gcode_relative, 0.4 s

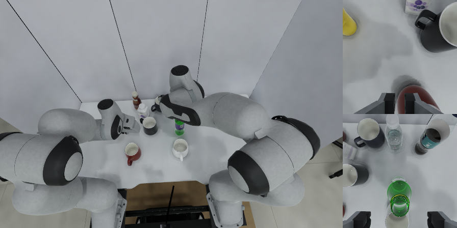R 391 -98 277, 1 -2 -100, 0 -100 2, 62. L 345 214 142, 0 -7 -100, -19 -98 7, 10. Camera -151 -41 1105, 53 -1 -85, -6 -100 -2

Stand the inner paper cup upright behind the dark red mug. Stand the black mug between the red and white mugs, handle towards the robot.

T1 G91 G1 X16.1 Y42.3 Z5.5 A-1.1 B-0.1 C4.7 S62.4
T2 G91 G1 X37.2 Y26.2 Z2.8 A1.1 B-0.3 C-1.1 S11.0
